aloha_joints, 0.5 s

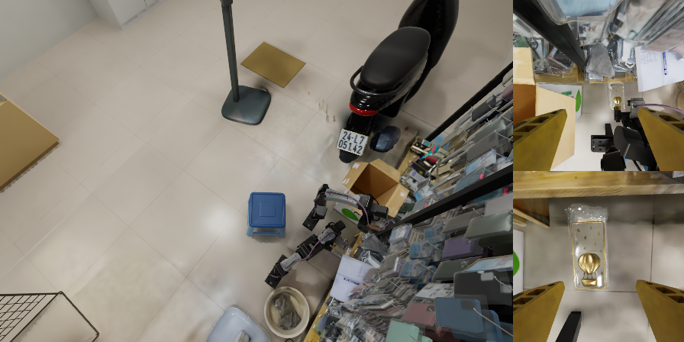R joints 71 121 81 -42 21 67, 194 143 20, 39 2 -92, 4 -100 0, 94. L joints 13 77 97 -84 5 11, 270 278 312, 45 1 -89, 1 -100 0, 94. Camera -58 -395 1801, -25 34 -91, 80 60 0
[0.229, 1.343, 1.701, -1.472, 0.093, 0.197, 1.00, 1.231, 2.107, 1.415, -0.726, 0.367, 1.163, 1.00]

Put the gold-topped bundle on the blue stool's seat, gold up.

[0.229, 1.343, 1.701, -1.472, 0.093, 0.197, 1.00, 1.255, 2.193, 1.500, -0.745, 0.403, 1.199, 1.00]
